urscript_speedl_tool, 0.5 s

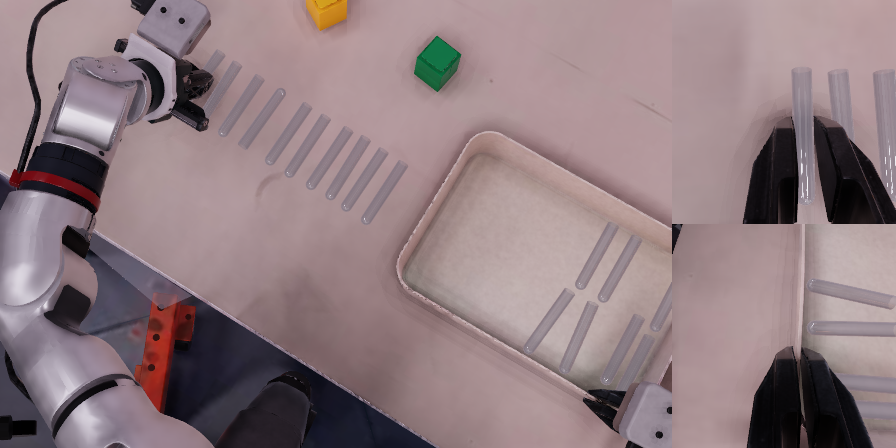R 233 879 70, -64 65 42, 45 -13 88, 4. L -136 909 394, 38 81 45, 83 -10 -54, 12. Camera 922, 0 97 26, 100 0 0

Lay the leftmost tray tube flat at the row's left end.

speedl(in_tool([0.000, 0.000, 0.000, 0.00, 0.00, 0.00]), a=5) # right
rq_move(255) # right
speedl(in_tool([0.005, 0.000, -0.005, 0.00, 0.00, 0.00]), a=5) # left
rq_move(174) # left
